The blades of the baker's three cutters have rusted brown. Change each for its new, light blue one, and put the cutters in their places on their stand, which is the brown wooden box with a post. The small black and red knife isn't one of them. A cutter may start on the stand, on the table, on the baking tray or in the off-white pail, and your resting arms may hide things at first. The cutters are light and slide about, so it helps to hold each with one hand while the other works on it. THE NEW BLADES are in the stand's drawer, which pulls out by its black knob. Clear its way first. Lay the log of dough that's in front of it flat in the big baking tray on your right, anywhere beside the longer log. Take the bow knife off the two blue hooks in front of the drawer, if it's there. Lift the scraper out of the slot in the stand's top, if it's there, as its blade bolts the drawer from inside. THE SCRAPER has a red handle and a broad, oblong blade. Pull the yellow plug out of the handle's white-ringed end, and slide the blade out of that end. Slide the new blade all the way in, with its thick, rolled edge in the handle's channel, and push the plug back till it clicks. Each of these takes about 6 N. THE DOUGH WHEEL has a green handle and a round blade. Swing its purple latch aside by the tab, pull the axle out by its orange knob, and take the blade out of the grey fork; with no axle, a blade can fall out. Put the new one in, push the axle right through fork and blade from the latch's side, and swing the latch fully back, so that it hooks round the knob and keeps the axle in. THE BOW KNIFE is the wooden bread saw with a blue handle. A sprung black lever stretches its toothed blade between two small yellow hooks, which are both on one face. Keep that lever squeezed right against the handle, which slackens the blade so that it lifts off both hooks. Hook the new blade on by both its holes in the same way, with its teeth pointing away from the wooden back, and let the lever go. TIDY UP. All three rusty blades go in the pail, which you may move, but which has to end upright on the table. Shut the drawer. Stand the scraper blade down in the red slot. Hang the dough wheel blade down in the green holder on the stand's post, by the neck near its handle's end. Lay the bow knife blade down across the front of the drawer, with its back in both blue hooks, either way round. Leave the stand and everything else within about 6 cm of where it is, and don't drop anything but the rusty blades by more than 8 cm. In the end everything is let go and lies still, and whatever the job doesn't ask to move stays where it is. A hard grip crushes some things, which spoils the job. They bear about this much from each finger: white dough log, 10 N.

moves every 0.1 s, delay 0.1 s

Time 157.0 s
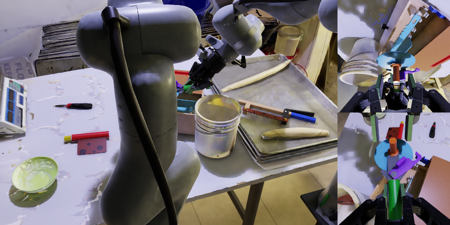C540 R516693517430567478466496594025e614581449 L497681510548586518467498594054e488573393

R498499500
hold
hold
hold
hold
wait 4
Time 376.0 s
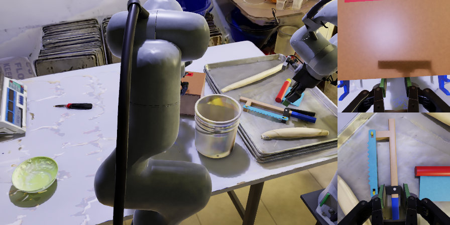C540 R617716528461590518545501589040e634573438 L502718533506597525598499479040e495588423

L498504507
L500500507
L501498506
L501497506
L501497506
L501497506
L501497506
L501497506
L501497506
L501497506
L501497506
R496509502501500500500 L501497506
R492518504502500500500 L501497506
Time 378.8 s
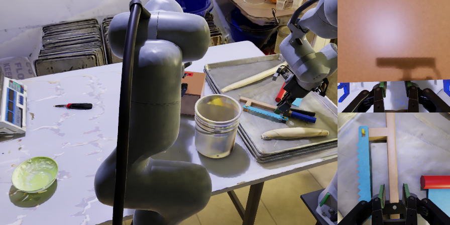C540 R612729531462590521546499589040e622579450 L502719534505597523598500480040e495589424

R498502500 L501497506
R499502500 L501497506
L501497506
R501501501500500501460 L501497506
R501500501500500501460 L501497506
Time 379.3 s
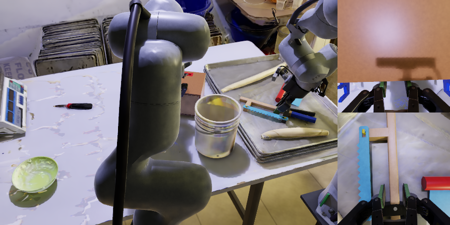C540 R611730531462590520546499589039e621580451 L502719534505597523598500480040e495589424

R500499500500500501461 L501497506
R499499500500500501478 L501497506
R499499500500499500480 L501497506
R499499500500499500480 L501497506
R499499500500499500480 L501497506
L501497506
L501497506
L501497506
L501497506
L501497506
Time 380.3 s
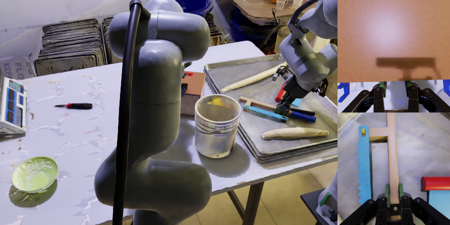C540 R611730531462590520545499589020e621580451 L502719534505597523598500480040e495589424

L501497506
L501497506
L501497506
L501497506
L501497506
L501497506
L501497506
L501497506
L501497506
L501497506
L501497506
L501497506
R500489499 L500493501
R500479499 L499488496
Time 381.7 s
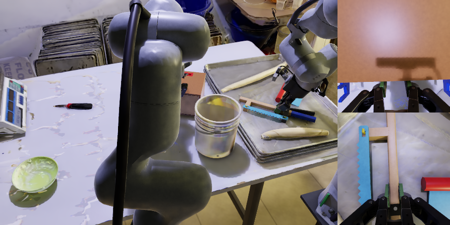C540 R611730531462590520544499590020e622580451 L502719534505597523598500480040e495589424

R500467499 L498472491
R500457499 L497456486
R498451497503502502490 L496442482
R496449492503501503490 L496433478
R490445487505496502490 L500433475500502498500
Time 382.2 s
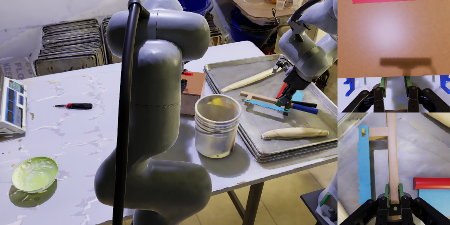C540 R612721534464591518543499590020e627577445 L501713534504597524598500480040e495587421

R486442485506492501490 L503439471498503498500
R475432483510484500490 L514448467491510493500
R466423481514477500490 L525454467485517489500
R456417479517470499490 L538455474481524482500
R449415476519466498490 L547453482479528476500
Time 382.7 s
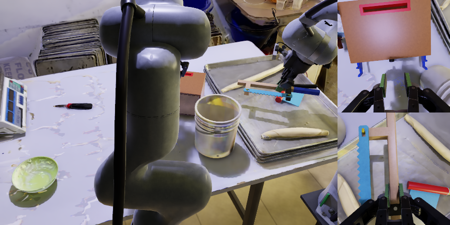C540 R606701533465592519525489596020e639572429 L504692529511598515596494472040e494580411

R446420474520462497490 L553454489480530472500
R446426474521459495490 L556457496481531469500
R445439474523455493490 L560462500483530465500
R443449475524452492490 L563465501484529463500
R445465478522455492490 L566467500486528460500
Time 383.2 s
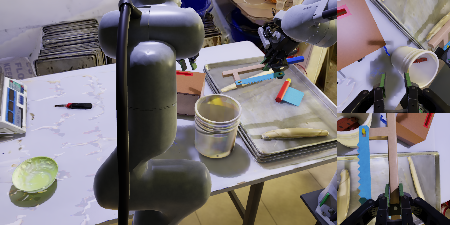C540 R584672527461589525467462586020e651572411 L524673524542588477570453447040e491589422

R449476481520458492490 L568467498487527458500
R460485487517467493490 L564469495490523460500
R470489492514475495490 L559471493492519462500
R481492496509484498490 L547474493495514468500
R489493499506491500490 L537474492497510473500
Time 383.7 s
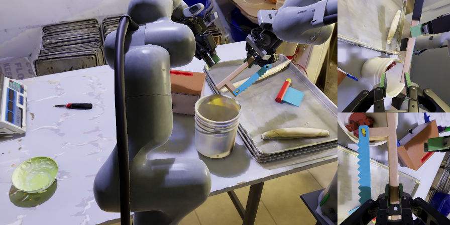C540 R571668521459588525433453558020e654572410 L546668522563561451530423444040e489606439

R493494501504495501490 L523475493499506480500
R495494501503497501490 L513475494500504485500
R495495500502498501490 L507475495501503489500
R495495500502498501490 L505475495501502490500
R495495500 L505477495501502490500
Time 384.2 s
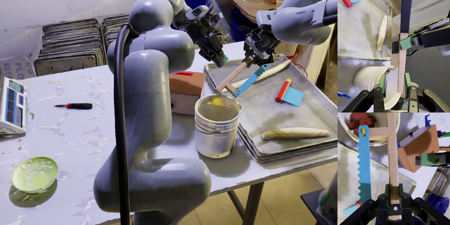C540 R570667521459588525431452555020e654572410 L550667522566554447521420444040e489612443

R497496500 L506479494501502490500
R498497500 L504484495501501492500
R500497500 L502489496501500495500
R500498500 L501494496
L501498495
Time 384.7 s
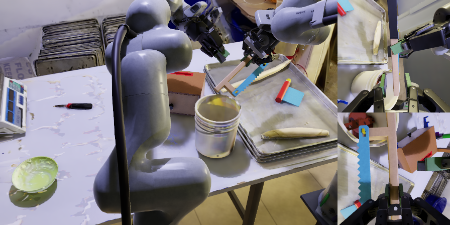C540 R569666522458587526431451553020e654572410 L551662521570549447513419443040e488612443

L501499495
L501500495
L500500497
hold
L499502502
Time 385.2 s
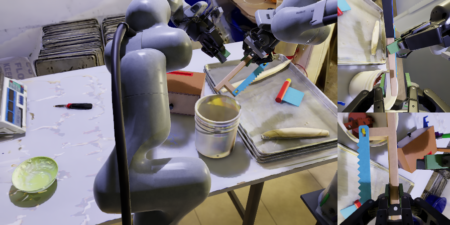C540 R569666522458587526431451553020e654572410 L552661519569548446513419443040e487610442

L499502503
L500502503
L500502503
L500501502
hold
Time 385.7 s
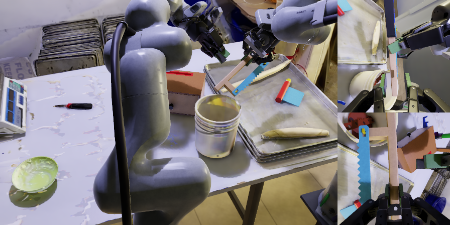C540 R569666522458587526431451553020e654572410 L551662520570549447514419443040e487609441

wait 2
L508507498499502501500
L516512495498503501500
L521516491498503501500
L524520489498503502500
L523520488
L520518486
L517515486
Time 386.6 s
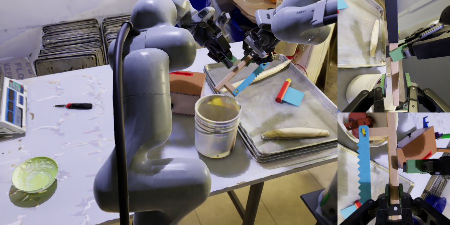C540 R569666521458587526431451553020e654572410 L559667517568548445513418444040e490609441

L514512485
L510505488
L506500491
L503497494
L502497496
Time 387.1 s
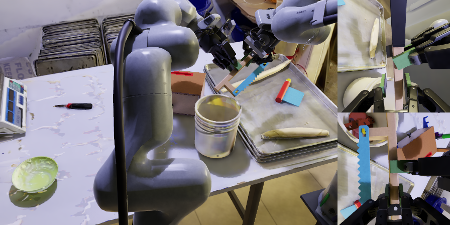C540 R569666521458587526431451553020e654572410 L562671514567548444513418445040e491608440

L502498496
L502499497
L502499498
L501500499
L500500500500500500460
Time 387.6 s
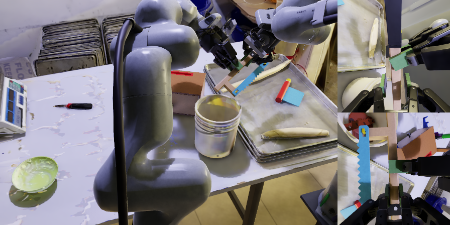C540 R569666521458587526431451554020e654572410 L563670513567549444513418444040e492607440

L499501500500500500460
L499500500500500500463
L499500500500500500478
L499500500500500500481
L499500500500500500481
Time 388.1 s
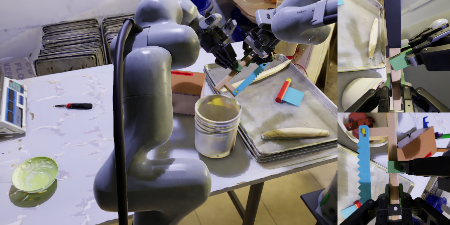C540 R569666521458587526431451554020e654572410 L563670513567549444513418444019e492606439

L499500500500500500481
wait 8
R501500500500500500520
R501500500500500500520
R501500500500500500520
R501501500500500500512
R501502500
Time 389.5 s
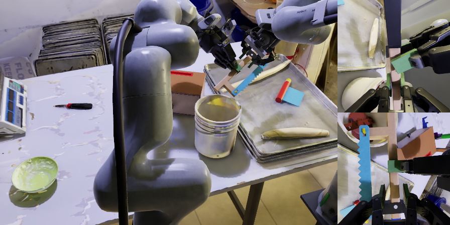C540 R569665521458587526431450553040e655572410 L562671513568549444514418445019e491606439

R501503500 L502499500
R500502500 L502499500
L502499500
hold
hold
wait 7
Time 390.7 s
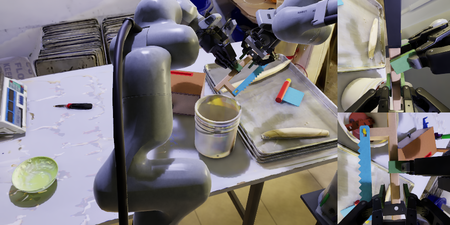C540 R569666521458587526431451553040e656573409 L563670513567549444513418444019e491606439

hold
R505490498
R510480495
R516467491
R521456489
R526454488
R530457488501501497500
R540475490498501492500 L490497502505502502490
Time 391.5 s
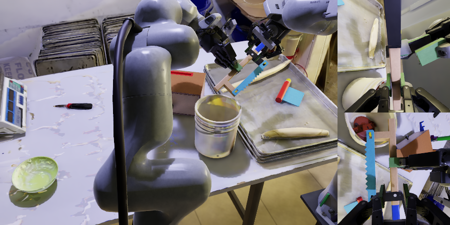C540 R573656518456586524431450553040e660574403 L563670513567549444513418444019e491606439

R548490493496501488500 L480494505511504504490
R560512504492501481500 L460488509521508508490
R569528513490501475500 L445483512529511511490
R570541527487500471500 L434483513533514513490
R567549539486499469500 L428486512534516514490
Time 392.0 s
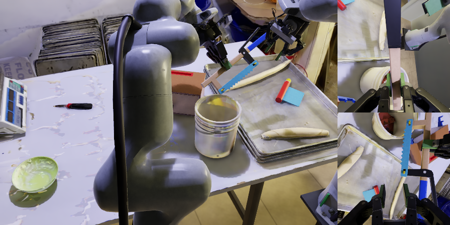C540 R594657514472595514423469556040e660576400 L548668518555569453515437424019e491601435

R558556554484498468500 L427498509533518515490
R551561563483498466500 L427511507531519516490
R542565571483497466500 L428527505528520517490
R537567575483497466500 L430539503526521518490
R531570578483496467500 L435552500523521518490
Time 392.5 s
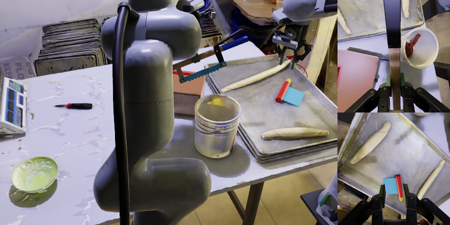C540 R611677529505600495417507556040e641573424 L520670527526594478503477403019e491589424

R528571579483496468500 L439560498521520518490
R524571578484496470500 L449561494517518516490
R522572577484496471500 L457558492513515514490
R518566570486497474500 L469545490509512511490
R515561564488497476500 L478534491507509508490
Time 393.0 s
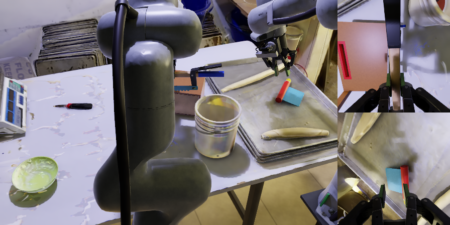C540 R616703551535590476423543548040e616587459 L500692530502600498485498401019e490585419

R512548552491497481500 L488518491504506504490
R511535542493497485500 L494508491502504502490
R511519529496497490500 L497502491
R511506520498498493500 L498499492
R511499514499498495500 L498500491
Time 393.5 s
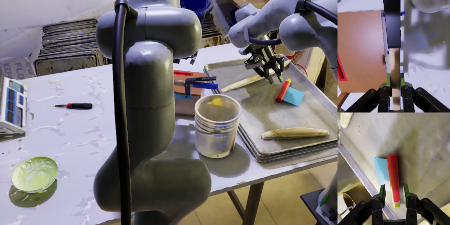C540 R617717563548582469430557543040e606608477 L498696530499600501481501402019e490585418

R511497509500498495500 L498500491
R511498507500498496500 L498501492
R511500506500498495500 L498501494
R508502504499499496500 L498501497
R505503504 L499500499
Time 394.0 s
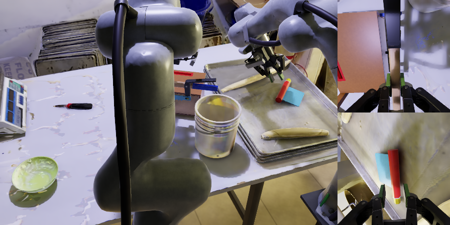C540 R618715564550581470430559541040e606609478 L497696528498600501480501402019e490584417

R502503503
R500503503
R500502502
hold
hold
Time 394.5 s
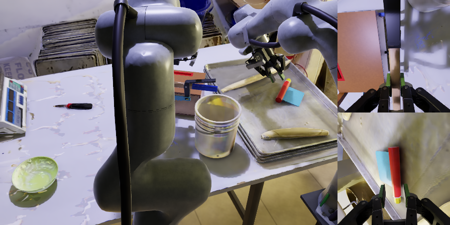C540 R619717565552580469431560541040e606611479 L497696528498600501480501402019e490584416

hold
hold
hold
hold
hold
hold
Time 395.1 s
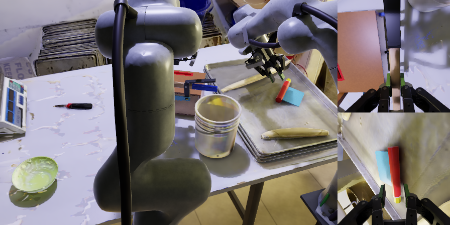C540 R619716566552580469432560541040e606611479 L497696528498600501480501402019e490584417

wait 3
L500505501
L500510500
L500516499500500501490
L500522499
L500533498
L501541498
L501543498
L500540498
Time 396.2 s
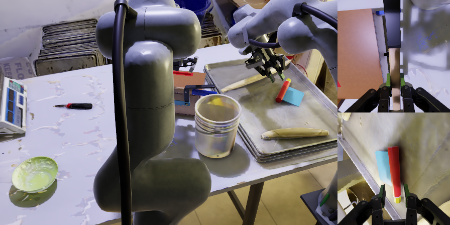C540 R619716566552580469432560541040e606611479 L497705528498600502478501403019e490586420

L500531498
L499521498
L498516497500497501490
L498514497500497501490
L498515497500497501490
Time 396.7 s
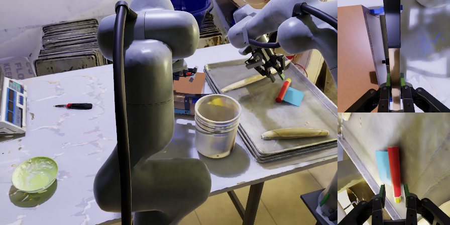C540 R619716566552580469432560541040e606611479 L498713528498600501477501403019e489589424

L498517497500497501490
L498518497500497501490
L498519497500497501490
L498515497500497501490
L497511497500497501490
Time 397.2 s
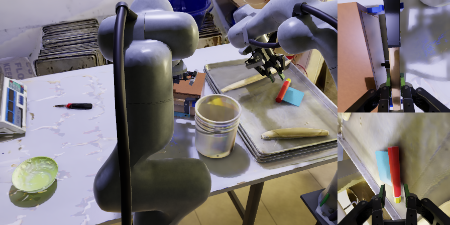C540 R619716566552580469432560541040e606611479 L498717528498600501477501403020e489590425

L497509497500497502490
L497507497500497502490
L498506497500497501490
L498506497500497501490
L498506497
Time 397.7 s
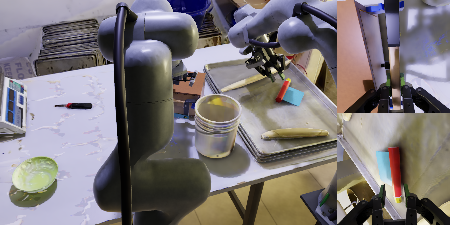C540 R619716565552580469432560541040e606611479 L498718528498600501478501403019e489591426

L499505498
L499504498
L500502499
hold
hold
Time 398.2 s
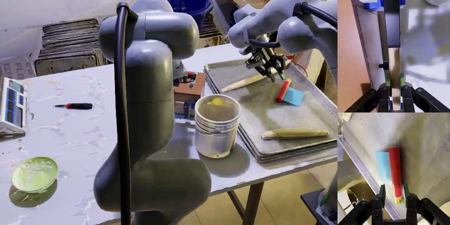C540 R619716565552580469432560541040e606611479 L497720527497600501480501402019e490591426

hold
hold
R505509497500498501500 L500499500500500500514
R511518494500496501500 L500499500500500500508
R515524492500495501500 L500499499500500500508
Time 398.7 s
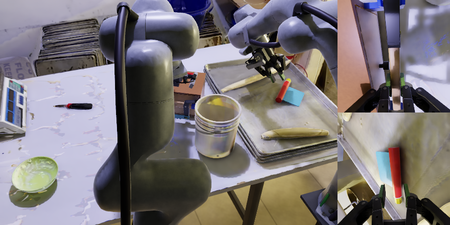C540 R620718565552580470431560541040e606611479 L497720527497600501480501402027e490591426

R517525491500495501500 L501499499
R516522492500496501500 L501499499
R514518494
R511511497 L501489499
R508507499 L501478499
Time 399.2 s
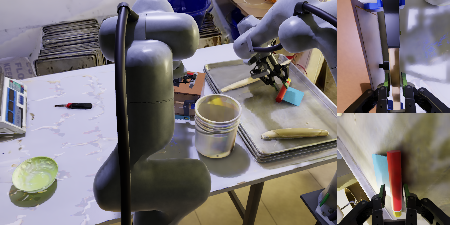C540 R625726561553579471430561538040e606610479 L497720527497600501479501402027e490590425

R506504501 L501460499
R505503502 L502445498
R505504502 L503434496
R505505502 L504429495
R505505502 L500436492501497494540
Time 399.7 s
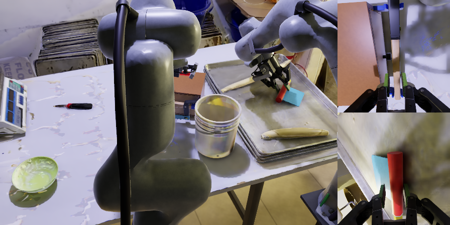C540 R626727560553580471430560538040e607610479 L496704528495600503480501402027e490586419

R505505502 L496445490502494490540
R504505502 L482459484506488480540
R504504502 L470469477508484473540
R504504502 L460475472510482470533
R503504502 L455477469511481469521
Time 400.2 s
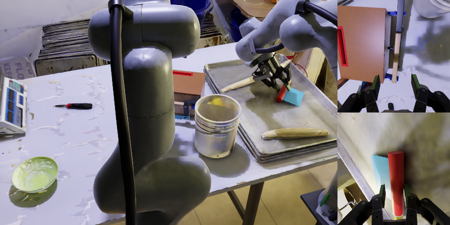C540 R627727560553580472430560539040e607609479 L489688525515598510498511401079e488579408

R503504502 L457477469510481468508
R502504501 L459476470510481467500
R501504501499500500460 L464477474508483469500
R500504500499500500460 L469478478507485470500
R500504500499500500462 L480480485506489476500
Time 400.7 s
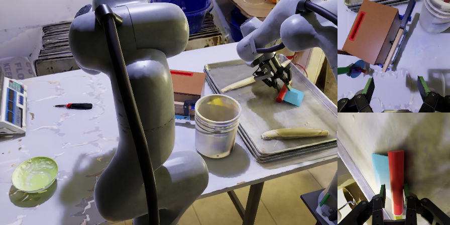C540 R628728561553580472429560538033e607609479 L472683515544586526527515405087e483575398

R498502501500500500473 L488481492505492480500
R498502501500500500473 L498484498505496487500
R498502501500500500473 L504486502505499492500
R498502501 L507488504505500495500
R498502501 L507489504505501496500
